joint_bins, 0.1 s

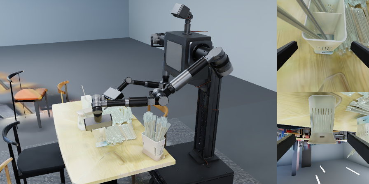R joints 94 -95 -86 -100 23 49 147, 548 -212 120, 81 30 -50, -35 94 -1, 82. L joints -142 -97 95 -38 -44 93 83, 658 166 137, -15 -68 -72, -99 11 10, 82. Camera 967 1666 927, -33 -88 -34, -94 35 0

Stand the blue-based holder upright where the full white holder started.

128 128 128 128 128 128 128 255 128 127 128 129 128 126 129 255
